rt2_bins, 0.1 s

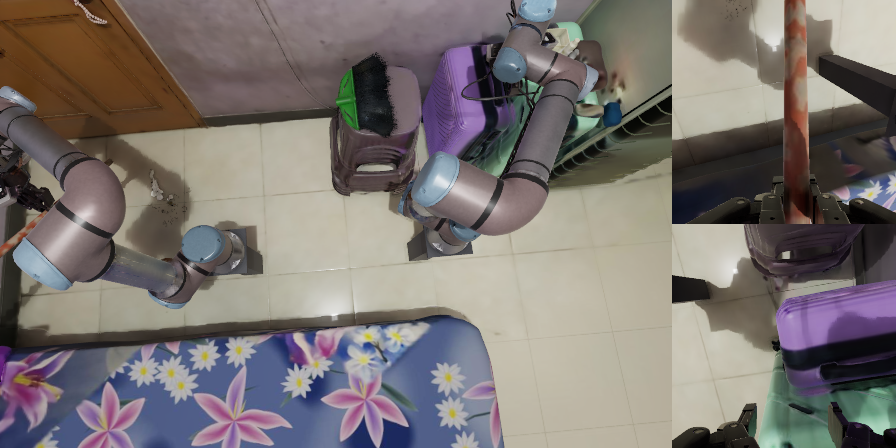R 400 -569 794, -5 -24 -97, 98 -17 -1, 61. L 128 841 741, -49 -24 -84, -6 -95 30, 21. Camera -199 17 1824, 20 -2 -98, -8 -100 0

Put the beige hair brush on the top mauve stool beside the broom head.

0 125 110 128 126 129 126 80 106 132 132 134 129 135 255
